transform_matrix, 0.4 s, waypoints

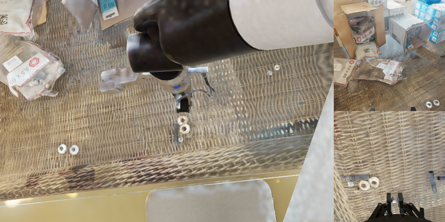R 342 -82 39, 4 6 -100, 99 -12 3, 13. L 261 436 222, 75 -32 -58, -40 -92 0, 69. Camera 113 -215 711, 29 25 -92, -7 -96 -28
right matrix: 0.116 0.993 0.036 0.342 0.991 -0.118 0.064 -0.082 0.068 0.028 -0.997 0.039; gripper: 0.013
left matrix: 0.536 -0.396 0.745 0.261 -0.231 -0.918 -0.322 0.436 0.812 0.000 -0.584 0.222; gripper: 0.069

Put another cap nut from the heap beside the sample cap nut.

right matrix: 0.149 0.989 0.025 0.387 0.988 -0.150 0.037 -0.188 0.040 0.020 -0.999 0.034; gripper: 0.008
